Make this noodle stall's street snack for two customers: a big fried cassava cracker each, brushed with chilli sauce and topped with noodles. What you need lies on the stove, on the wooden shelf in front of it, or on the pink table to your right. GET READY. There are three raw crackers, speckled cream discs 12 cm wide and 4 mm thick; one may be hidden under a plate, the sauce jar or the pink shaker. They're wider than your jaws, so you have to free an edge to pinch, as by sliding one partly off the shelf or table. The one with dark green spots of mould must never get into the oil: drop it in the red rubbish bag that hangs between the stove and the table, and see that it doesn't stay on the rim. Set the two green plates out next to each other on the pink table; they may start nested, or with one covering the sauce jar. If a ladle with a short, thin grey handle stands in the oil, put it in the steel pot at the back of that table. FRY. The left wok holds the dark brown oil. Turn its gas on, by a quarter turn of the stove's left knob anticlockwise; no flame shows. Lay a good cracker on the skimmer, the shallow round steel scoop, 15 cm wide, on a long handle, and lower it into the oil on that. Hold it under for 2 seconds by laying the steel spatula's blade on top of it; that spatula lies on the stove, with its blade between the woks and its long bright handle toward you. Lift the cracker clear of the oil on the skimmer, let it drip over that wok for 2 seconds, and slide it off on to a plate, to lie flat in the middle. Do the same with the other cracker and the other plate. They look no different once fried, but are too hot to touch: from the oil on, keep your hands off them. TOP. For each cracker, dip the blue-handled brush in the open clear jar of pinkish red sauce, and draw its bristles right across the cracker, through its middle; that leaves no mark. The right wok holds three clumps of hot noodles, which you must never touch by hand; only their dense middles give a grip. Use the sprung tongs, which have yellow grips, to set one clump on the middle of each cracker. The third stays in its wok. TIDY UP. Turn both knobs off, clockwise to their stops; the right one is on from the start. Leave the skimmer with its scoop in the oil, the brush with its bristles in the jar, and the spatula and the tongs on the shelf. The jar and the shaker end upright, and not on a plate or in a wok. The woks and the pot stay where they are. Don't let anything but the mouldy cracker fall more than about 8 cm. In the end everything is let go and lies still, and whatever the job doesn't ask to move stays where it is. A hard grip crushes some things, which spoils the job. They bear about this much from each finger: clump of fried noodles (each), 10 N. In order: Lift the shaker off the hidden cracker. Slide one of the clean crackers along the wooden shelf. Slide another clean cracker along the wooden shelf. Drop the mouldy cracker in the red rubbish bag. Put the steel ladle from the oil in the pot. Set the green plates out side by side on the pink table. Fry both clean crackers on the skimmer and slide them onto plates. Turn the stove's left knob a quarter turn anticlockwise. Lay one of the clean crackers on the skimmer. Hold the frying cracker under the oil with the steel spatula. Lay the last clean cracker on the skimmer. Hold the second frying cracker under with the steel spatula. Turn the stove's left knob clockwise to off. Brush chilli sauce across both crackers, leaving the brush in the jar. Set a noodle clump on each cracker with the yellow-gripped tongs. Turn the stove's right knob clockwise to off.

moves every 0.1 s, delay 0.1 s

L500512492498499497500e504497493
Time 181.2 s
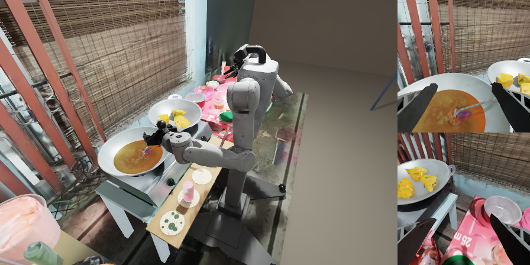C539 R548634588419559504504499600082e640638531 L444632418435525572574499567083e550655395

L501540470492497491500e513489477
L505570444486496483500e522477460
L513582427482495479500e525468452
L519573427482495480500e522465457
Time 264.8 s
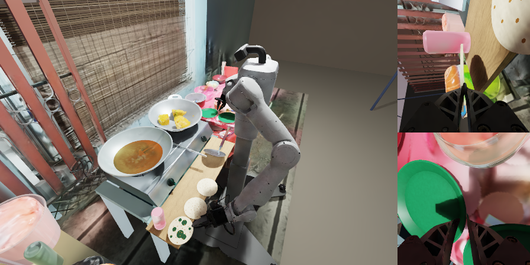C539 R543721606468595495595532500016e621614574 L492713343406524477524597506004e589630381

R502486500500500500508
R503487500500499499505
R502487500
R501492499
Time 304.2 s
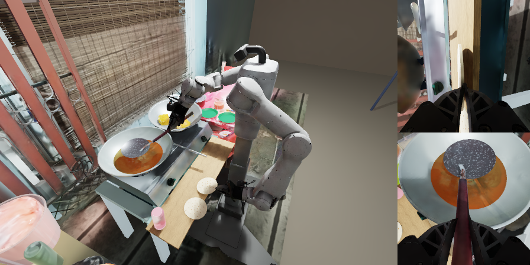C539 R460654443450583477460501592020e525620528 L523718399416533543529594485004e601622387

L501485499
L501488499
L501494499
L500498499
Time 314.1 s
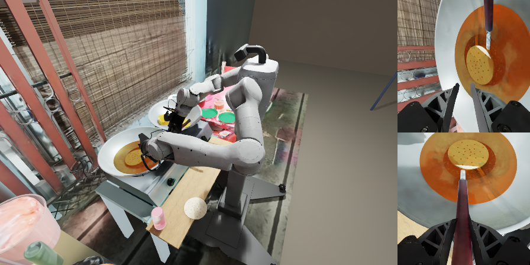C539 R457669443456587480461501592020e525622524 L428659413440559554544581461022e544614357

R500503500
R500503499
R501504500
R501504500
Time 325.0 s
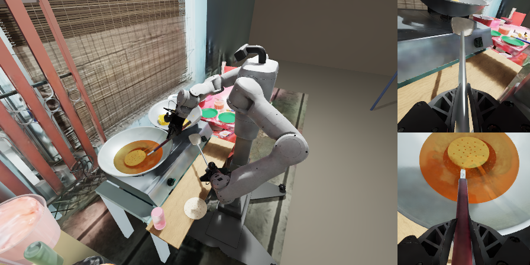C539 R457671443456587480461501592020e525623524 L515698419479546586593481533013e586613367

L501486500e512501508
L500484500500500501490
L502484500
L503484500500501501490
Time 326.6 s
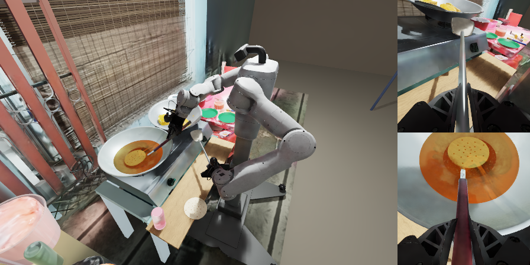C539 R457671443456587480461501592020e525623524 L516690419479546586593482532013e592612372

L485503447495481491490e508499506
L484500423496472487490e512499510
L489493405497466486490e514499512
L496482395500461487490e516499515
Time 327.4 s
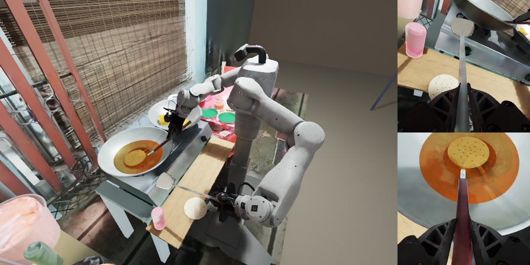C539 R457671443456587480461501592020e525623524 L514676355434556550528456585013e601611381

L527463445507475502490e510497512
L519477467504485502490e506498507
L509491486502494500490e502499503
L503498496
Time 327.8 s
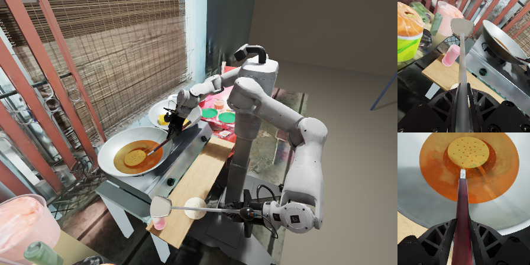C539 R457671443456587480461501592020e525623524 L523664336421551533503448586013e605610385

hold
hold
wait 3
L492501503500501501490e498503498
L470503513501506502490e489509490
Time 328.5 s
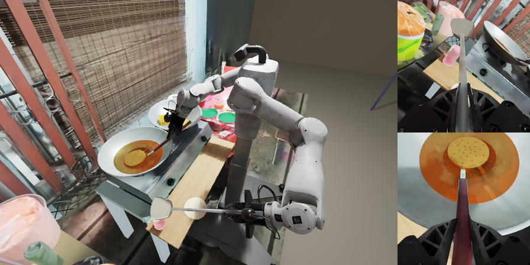C539 R457671443456587480461501592020e525623524 L523663336421551533502448585013e604611384

L441504528503513503490e476516479
L416500543503520505490e461522470
L401491557502525506490e449524466
L395480569499527507490e439521465
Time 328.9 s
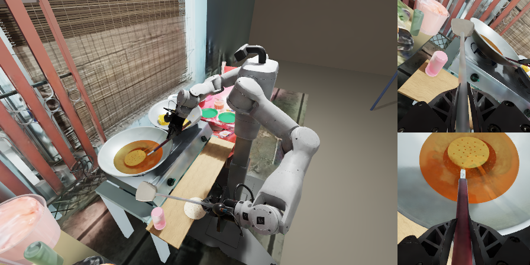C539 R457671443456587480461501592020e525623524 L498664347427547549520446581013e593617376

L397468578496528509490e432516468
L408459582494528509490e428509472
L422453580492526510490e429502478
L438452573490523510490e435495484
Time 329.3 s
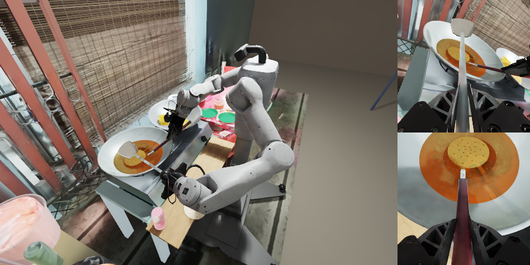C539 R457671443456587480461501592020e525623524 L460652376445544571554454571013e568622363

L454456561490518509490e445490489
L468464547491513507490e459489493
L483478529494508504490e475492497
L493491512498503502490e490497499
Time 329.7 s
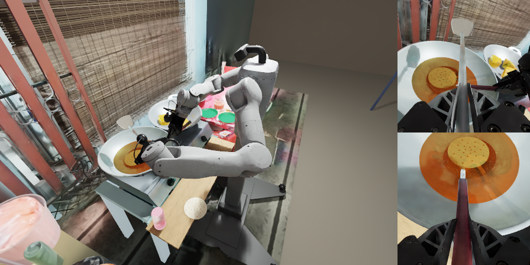C539 R457671443456587480461501592020e525623524 L443636397457549576573469561013e548619359

L499499503
hold
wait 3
L501506498496501498490e498495498
L502521490486502493490e493486495
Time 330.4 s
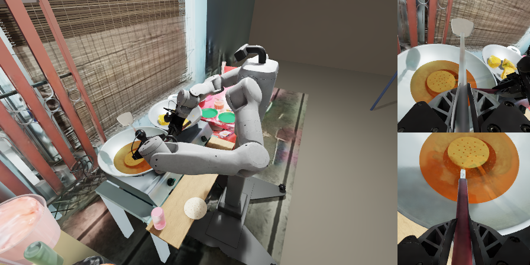C539 R457671443456587480461501592020e525623524 L442636399458550576574471560013e546617358

L504534479475502489490e488475492
L505536472470502488490e485471491
L505530473472502488490e484473494
L503517482482502492490e487481497
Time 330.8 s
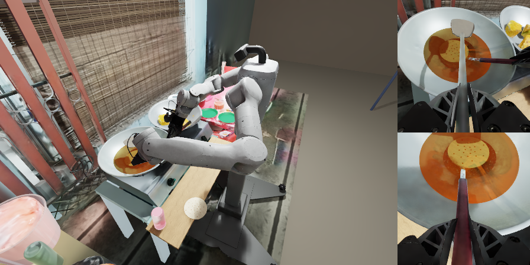C539 R457671443456587480461501592020e525623524 L443648390469578554571481567013e542610356

L500506493493501497490e494491499
L500502497
hold
hold
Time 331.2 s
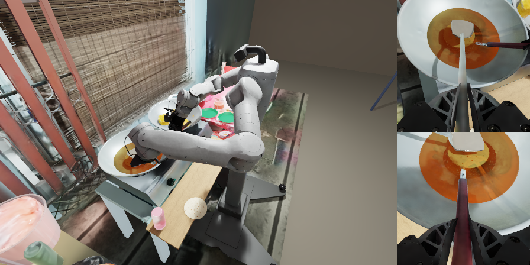C539 R457671443456587480461501592020e525623524 L444651387474585546571485568013e539606355

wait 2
L499506499
L499512499501500501490
L500514500
L500513500501500501490
L499511501e504496499
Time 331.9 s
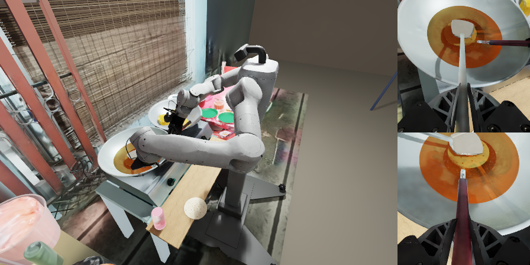C539 R457671443456587480461501592020e525623524 L444656387473584547571485568013e540607355

L500511500501500501490e503494498
L501511499
L501510499
L501509500
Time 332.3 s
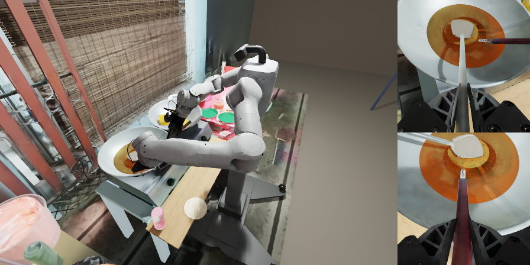C539 R457671443456587480461501592020e525623524 L443659387472584547572486568013e541606355

L500506500
L500505500
L500506500
L501507500
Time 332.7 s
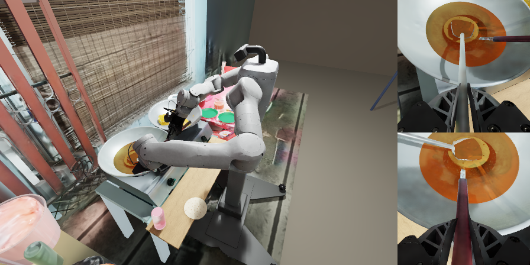C539 R457671443456587480461501592020e525623524 L443662387472584547572486568013e541607355

L501505500
L501504500
L500505500
L500506500e500495499
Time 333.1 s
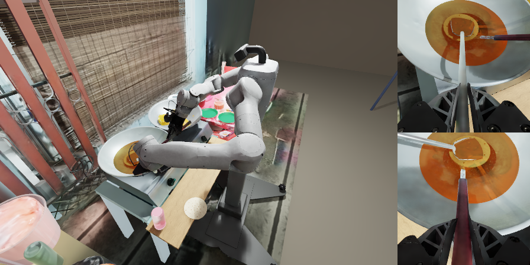C539 R457671443456587480461501592020e525623524 L443663387472584547572486568013e541607355

L500506500e500494499
L500504500
L498502501
L497502503
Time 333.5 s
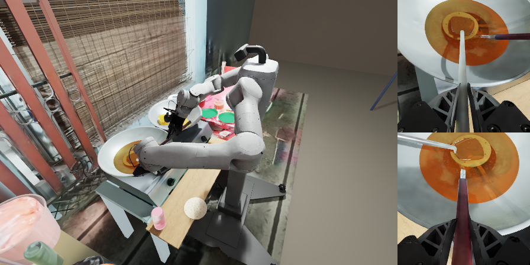C539 R457671443456587480461501592020e525623524 L443665387472583547572485568013e541605355

L497501503
L497501503
L496501503
L498501502
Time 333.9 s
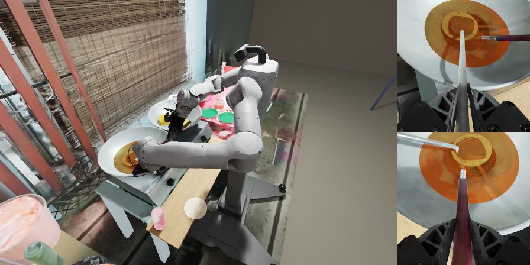C539 R457671443456587480461501592020e525623524 L442665388472584547572485568013e539605355

hold
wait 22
R500499500 L500493500
R500498501 L500487500
R500498501 L499490502
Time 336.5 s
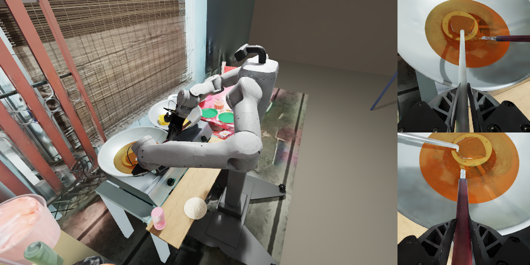C539 R457671443456587480461501592020e525623524 L442664388472584547571485569013e539605355

R500496500499500501490 L500490502
R500495500499500502490 L500487502
R500494500 L499483502
R501494500499500502490 L500483502
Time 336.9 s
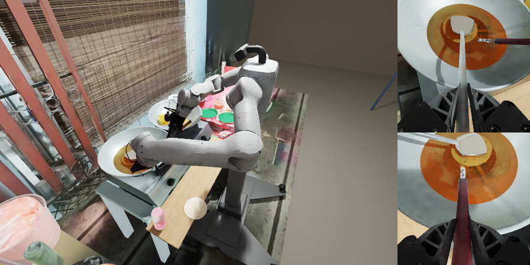C539 R458669443455587479461501592020e526623525 L442660388472584547571485569013e539604354

R500495500e503505501 L500489502
R500495501 L500490502
R501494500499501501490 L501487502
R501495499 L500489502
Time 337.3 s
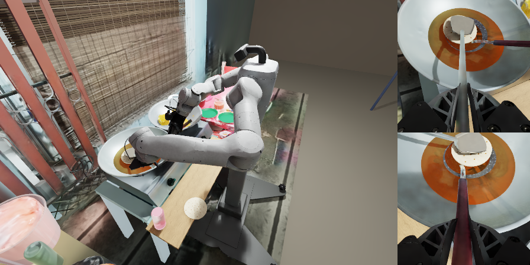C539 R458668443453586479461501592020e526624526 L442655388472584547571485569013e539603354

R501495500499500502490 L500489502e500493499
R501494501 L500487502e500492499
R501495500 L500490502
R501494500499500502490 L501490502
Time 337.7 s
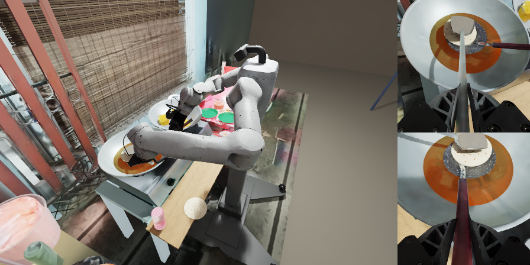C539 R458666443451585478461501592020e527624527 L441651388472584547571485569013e539601354

R501492500498500503490 L501487502
R501491500498500503490 L500484502
R501491500 L500483502
R500494501 L500489502
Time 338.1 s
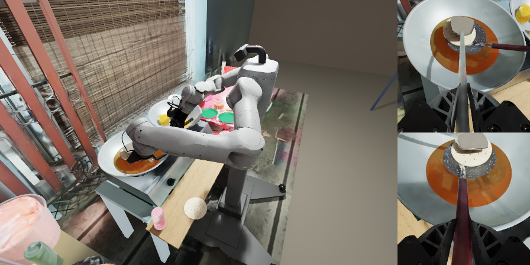C539 R459663443449583477461502592020e527625528 L442646388472584547571485569013e538600354

R500494501499500502490 L500490502
R501492501499500503490 L500487502
R501494500 L500489502
R501493500499500502490 L500489501
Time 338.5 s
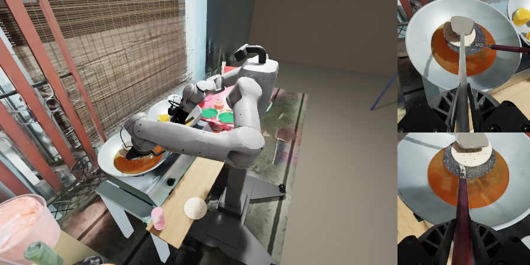C539 R459661444447581476461502592020e527625529 L441642388472584547571485568013e538600354

R501491501499501503490 L500487501
R500493501 L499490501
R500497500 L500496501
hold
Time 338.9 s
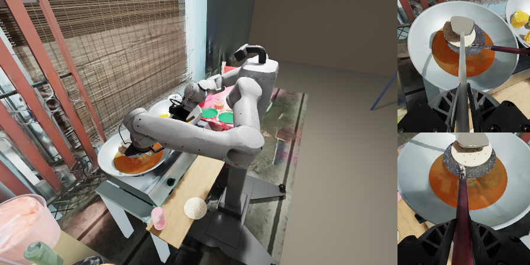C539 R460659444445580475461502592020e527625530 L441638388472584547572485568013e537599354

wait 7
L501500499e502501500
L503502497501501501490e505502499
L506505493502502503490e510504499
L510508489504503503490e515506499
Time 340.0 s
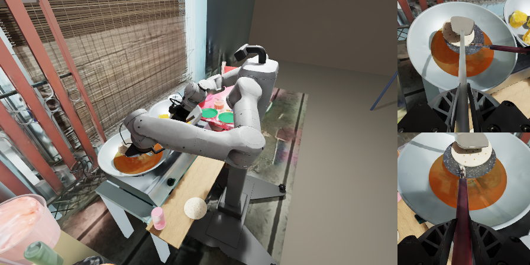C539 R460658444445580475461502592020e528625530 L442638388472583549573486567013e539599354

L514511485504503504490e519507499
L517513481505503505490e524508499
L521514479505504506490e528508500
L525515477505504507490e531508501
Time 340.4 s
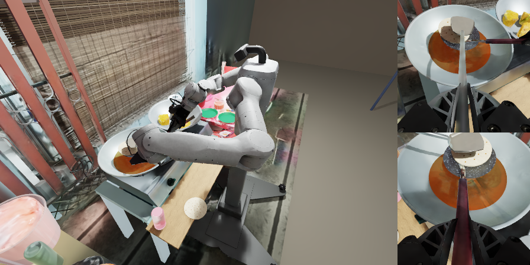C539 R460658444445580475461502592020e528625530 L448642383469577556578488561013e547602354

L529515476505503508490e534509503
L533515474505503509490e537508505
L536514474505503511490e538507507
L538514474504502512490e539507509
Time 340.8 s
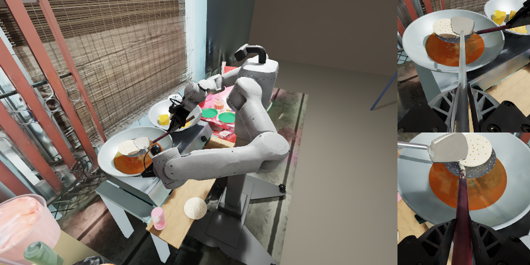C539 R460658444445580475461502592020e528625530 L460646374463568563584496554013e560605355

L541514475503501512490e539506511
L543513476502501512490e538504513
L544512477500501513490e537503515
L544511478499500513490e536502517
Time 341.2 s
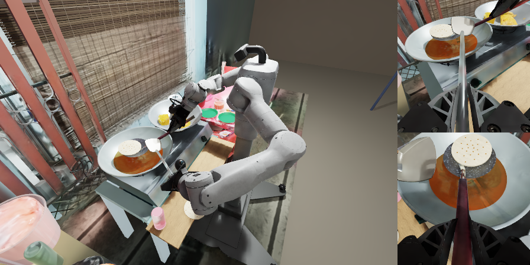C539 R460658444445580475461502592020e528625530 L476651365453558567586512550013e575607360

L544509480499499512490e534501518
L542508483498498512490e532499518
L540508485497498511490e529499519
L538507487496498510490e525499518
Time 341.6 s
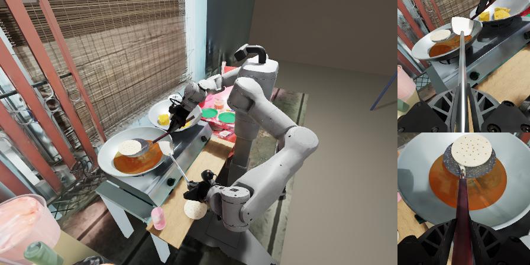C539 R460658444445580475461502592020e528625530 L493653359443550565582530548013e588608367

L534506489496498509490e522498517
L529505491496498507490e518498515
L524504493497498505490e514498512
L517503495498498504490e511498509
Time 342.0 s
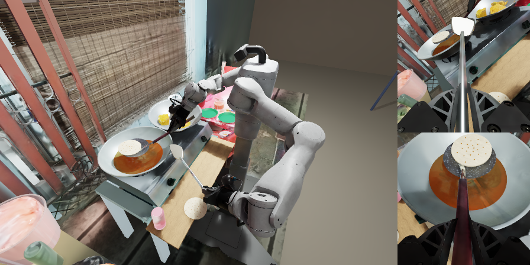C539 R460658444445580475461502592020e528625530 L506655355436546561577544547013e596607373

L510502497e506499506
L504501499e503500503
hold
hold
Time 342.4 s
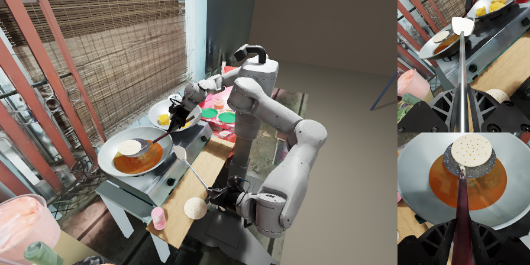C539 R460658444445580475461502592020e528625530 L510656354434546560575546547013e598607376

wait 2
L499503502e499502500
L495510509503502500490e496505498
L490521520506504498490e490510494
L486530530509507496490e485515492
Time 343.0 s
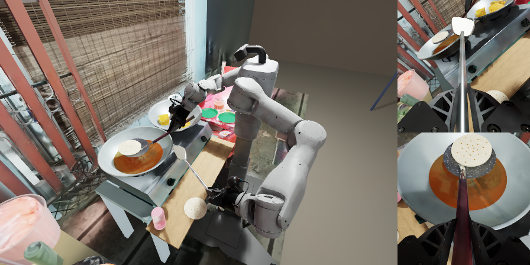C539 R460658444445580475461502592020e528625530 L508659356435545562576545547013e597608375

L483536540511509495490e480518490
L481541549511511493490e475521489
L482543557512513492490e471522489
L484543564512515492490e467522489
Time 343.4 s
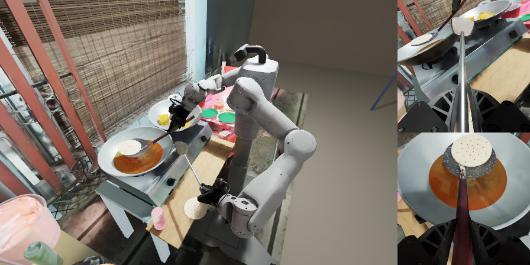C539 R460658444445580475461502592020e528625530 L502674373448539576585531542013e589615371

L489543568510517491490e464521489
L494540569508519490490e461520490
L500536566506520489490e459518491
L506533561504520489490e458514492
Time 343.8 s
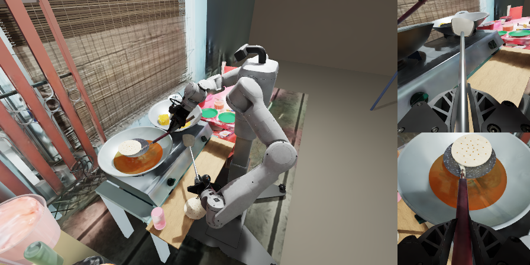C539 R460658444445580475461502592020e528625530 L499691400473534590596514523013e575623367

L512531553501520490490e458511493
L517530543499520490490e458508495
L520527533497520491490e460505496
L521525522495519492490e463501497
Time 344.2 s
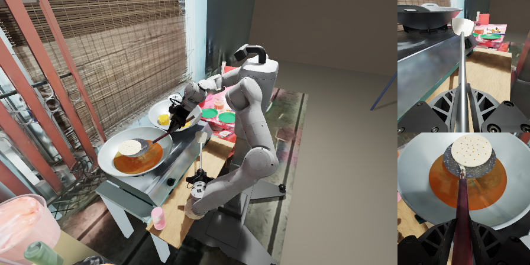C539 R460658444445580475461502592020e528625530 L505703420504534594600498496013e559627364

L520522512493517493490e466498497
L518519504492515494490e471496497
L516516498493512495490e476495498
L513513495494510497490e481496499
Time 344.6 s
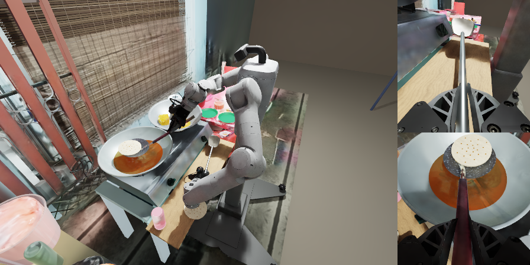C539 R460658444445580475461502592020e528625530 L513712424529541587596487474013e547627363

L510510494495507498490e486496499
L505505496497504498490e491497499
L503503497e496499500
hold
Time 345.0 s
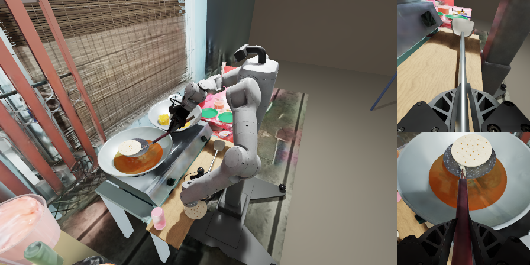C539 R460658444445580475461502592020e528625530 L517715423537544582593483467013e542626362

hold
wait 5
L500506500
L500512500
L499514501
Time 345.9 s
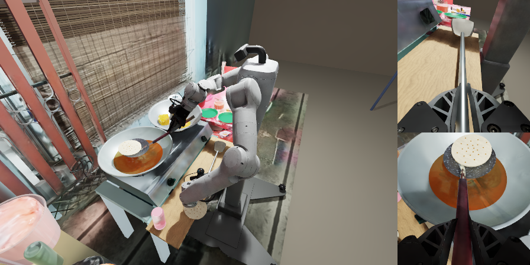C539 R460658444445580475461502592020e528625530 L517717422538544581593482467013e541627363

L499511502e492504504
L499510502e490502503
L499510500
L498506501
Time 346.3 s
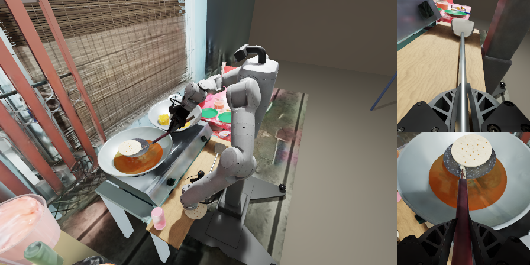C539 R460658444445580475461502592020e528625530 L517722422538544581593482467013e539629365

L499504502
L500505501
L500504501500500501517
L500501501500500501517e496497499
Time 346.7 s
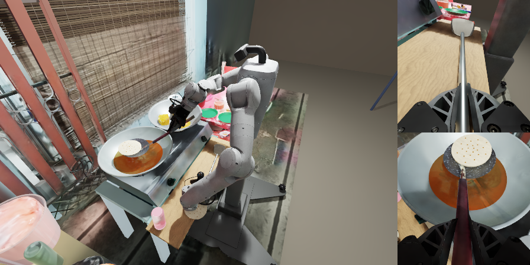C539 R460658444445580475461502592020e528625530 L517724422538545581593482467014e538631366

L500500501500500500513e496497499
hold
hold
hold
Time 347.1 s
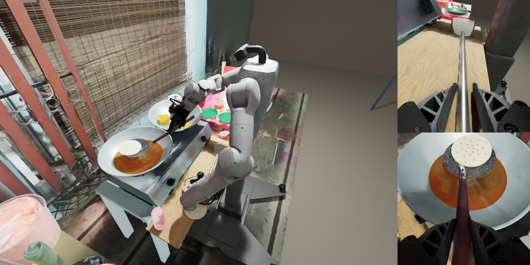C539 R460658444445580475461502592020e528625530 L517724423538545581593482467028e537630366

hold
L500494500
L500488500
L499485499
L500486499
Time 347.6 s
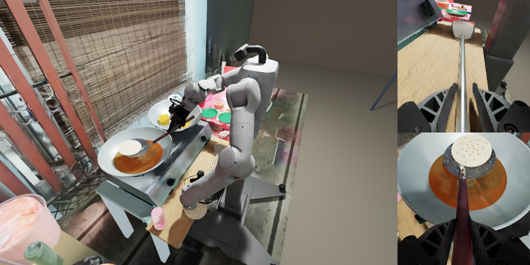C539 R460658444445580475461502592020e528625530 L517721423537545581593482467028e537628365

L501486499
L501486499
L501492499e494488495
L500497500e495494498
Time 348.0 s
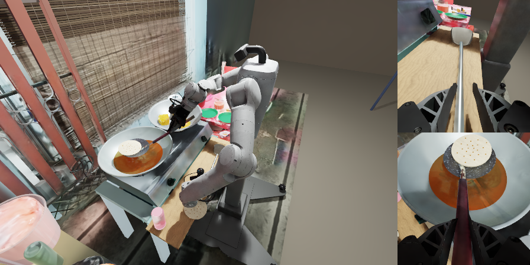C539 R460658444445580475461502592020e528625530 L517716423537545581593482467028e537623362

hold
hold
hold
R500498506499499499490e501497508
R502490520497497499490e503489526
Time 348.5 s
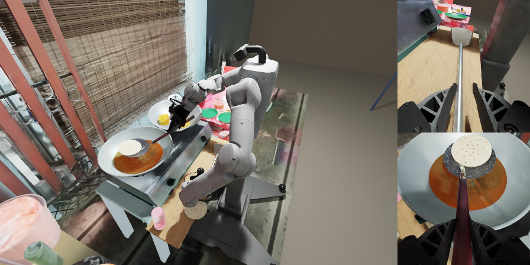C539 R460658444445580475461502592020e528624532 L517716422538545581593482467028e536622361

R504476537496496500490e507478547
R509464546495495500490e513469558
R515459545495494501490e519465558
R517462538496494502490e522469549
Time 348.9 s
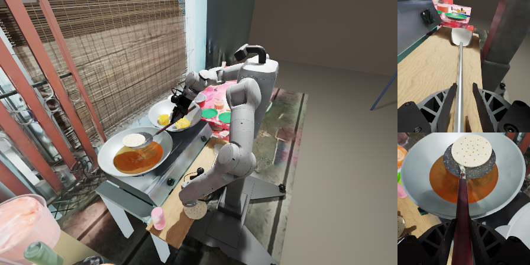C539 R463649458449579466455510589020e531616548 L517716423538545581593482467028e536622361

R514474524498496501490e516479531
R506488510e507490512
R502496501
hold
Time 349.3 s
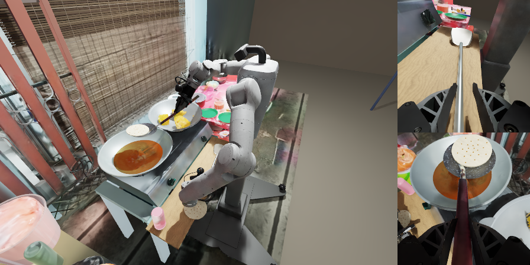C539 R467641467450578462451511587020e536608560 L517716423538545581593482467028e536622361

hold
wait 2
R499500502e502500502
R498501509500501501490e505500506
R495501518499503501490e511499511
